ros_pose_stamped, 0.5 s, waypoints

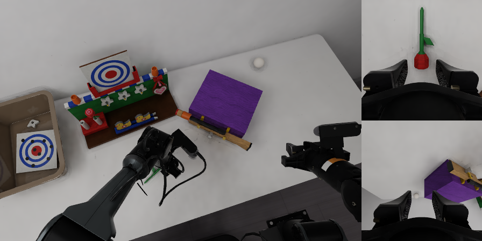R 200 -341 199, 58 -14 -80, 21 98 -2, 38. L 301 -2 39, 0 -1 -100, 90 44 0, 46. Camera 130 -7 767, 37 -11 -92, -30 -96 0
right_pose: {position: {x: 0.2003, y: -0.3412, z: 0.1989}, orientation: {x: 0.097, y: 0.945, z: -0.042, w: 0.311}}
right_gripper: {position: 0.0378}
left_pose: {position: {x: 0.3006, y: -0.0019, z: 0.0386}, orientation: {x: 0.528, y: 0.849, z: -0.002, w: 0.002}}
left_gripper: {position: 0.0457}

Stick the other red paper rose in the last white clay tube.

right_pose: {position: {x: 0.2006, y: -0.3407, z: 0.1985}, orientation: {x: 0.095, y: 0.945, z: -0.038, w: 0.310}}
right_gripper: {position: 0.0381}
left_pose: {position: {x: 0.2981, y: -0.0032, z: 0.0186}, orientation: {x: 0.529, y: 0.849, z: -0.002, w: 0.005}}
